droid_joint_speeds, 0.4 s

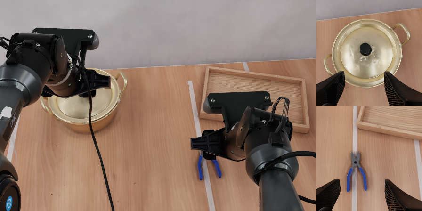R joints -17 62 -31 9 40 -17, 227 -178 103, 44 2 -90, -1 -100 -3, 66. L joints -8 81 -60 2 47 -3, 341 124 162, 45 -3 -89, -8 -100 -1, 56. Camera -133 -22 713, 61 -3 -79, -5 -100 0

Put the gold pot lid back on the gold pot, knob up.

[0.00, 0.00, 0.00, 0.00, 0.00, 0.00, 0.34, 0.01, -0.08, 0.06, -0.02, -0.03, 0.04, 0.43]
